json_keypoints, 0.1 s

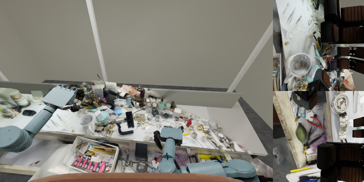R 387 -170 29, -33 2 -95, -67 70 25, 101, tips -76 -56 119, -105 -172 114, -80 -183 111, -14 -81 61, 5 -92 52. L 508 330 251, 25 3 -97, 96 11 25, 35, tips -72 78 104, -74 120 110, -52 134 110, -12 83 62, 8 92 53. Base. Camera 57 0 698, 78 1 -63, 1 -100 -1
{"right": {"points": [426.1, -172.6, 142.5, 427.7, -212.2, 14.0, 346.4, -127.2, 44.1], "thumb": [-75.5, -56.3, 118.9], "index": [-105.5, -172.4, 113.7], "middle": [-80.2, -182.8, 110.6], "ring": [-14.1, -81.4, 61.5], "little": [5.4, -91.6, 52.2]}, "left": {"points": [478.2, 327.0, 367.1, 534.6, 333.5, 257.9, 481.9, 327.3, 244.1], "thumb": [-72.5, 78.3, 104.1], "index": [-74.3, 120.5, 110.4], "middle": [-52.4, 134.2, 110.5], "ring": [-12.1, 82.7, 61.6], "little": [8.3, 91.6, 52.7]}, "base": [0.0, 0.0, 0.000]}

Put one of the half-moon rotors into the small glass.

{"right": {"points": [423.0, -178.4, 141.7, 429.2, -212.6, 11.8, 345.9, -130.3, 42.7], "thumb": [-76.0, -56.5, 118.9], "index": [-105.9, -173.2, 113.4], "middle": [-79.8, -182.1, 110.9], "little": [5.4, -91.8, 52.7]}, "left": {"points": [478.2, 327.2, 367.4, 535.4, 333.7, 258.4, 481.3, 327.3, 244.1], "thumb": [-71.9, 79.0, 103.3], "index": [-74.1, 120.1, 110.3], "middle": [-52.2, 133.6, 110.3], "ring": [-12.1, 82.9, 62.0]}}
